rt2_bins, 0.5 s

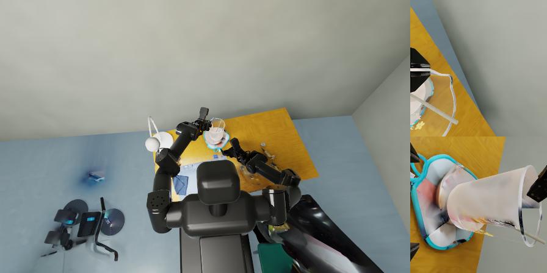R 540 -127 55, 73 43 -53, 50 -86 0, 94. L 680 -19 161, 61 -43 -67, -50 -86 9, 3. Camera -172 40 1470, 49 -1 -87, -7 -100 -2

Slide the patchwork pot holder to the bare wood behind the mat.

0 128 127 128 128 127 129 35 128 128 123 128 128 128 255
